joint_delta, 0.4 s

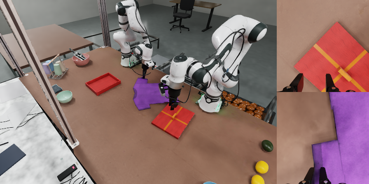R joints 50 5 25 -152 -13 152 -39, 99 -141 57, 4 -9 -99, 80 60 -2, 11. L joints -29 -17 12 -143 5 127 20, 423 409 245, 1 0 -100, -64 -76 0, 37. Camera 1082 759 972, -54 -54 -64, -71 71 0

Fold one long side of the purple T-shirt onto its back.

R504436506643508263386489 L500500500500500500500499
